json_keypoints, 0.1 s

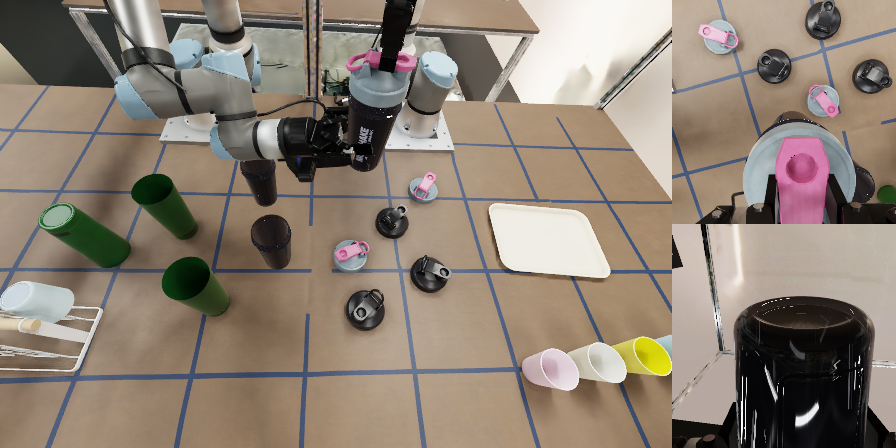R 420 114 350, 16 95 26, -99 17 0, 73. L 421 113 489, 0 1 -100, 97 -25 0, 33. Camera 819 15 709, -50 7 -86, 2 100 6
{"right": {"points": [400.7, 0.1, 318.5, 466.4, 106.5, 349.3, 374.4, 122.3, 349.7]}, "left": {"points": [420.2, 111.9, 608.6, 446.3, 106.1, 488.7, 395.3, 119.4, 488.6]}}

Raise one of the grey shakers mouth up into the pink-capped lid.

{"right": {"points": [400.9, 0.1, 318.6, 446.6, 109.8, 349.5, 394.6, 118.8, 349.7]}, "left": {"points": [420.2, 111.0, 605.4, 430.5, 109.2, 485.4, 411.0, 114.3, 485.4]}}
